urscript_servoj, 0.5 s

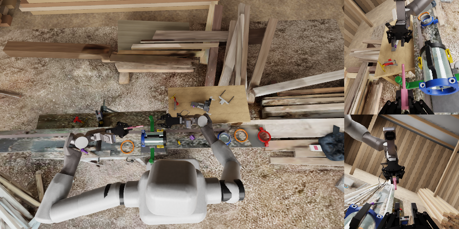R joints 22 21 -38 -77 32 -36 64, 367 69 300, -10 96 25, 91 -1 41, 20. L joints 60 74 -47 -115 -36 -23 -54, 334 230 315, 30 -85 -43, -88 -6 -48, 12. Camera 55 -8 1349, 32 0 -95, -3 -100 -1
servoj([0.3921, 0.3738, -0.6566, -1.3426, 0.5558, -0.6370, 1.1166]) # right
rq_move(181) # right
servoj([1.0434, 1.2973, -0.8186, -1.9997, -0.6292, -0.3941, -0.9386]) # left
rq_move(212) # left

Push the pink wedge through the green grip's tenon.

servoj([0.2902, 0.8361, -0.5654, -1.5436, 0.6638, -0.4218, 1.1092]) # right
rq_move(183) # right
servoj([1.2045, 0.9153, -0.8512, -2.0226, -0.3965, -0.5354, -1.0297]) # left
rq_move(255) # left
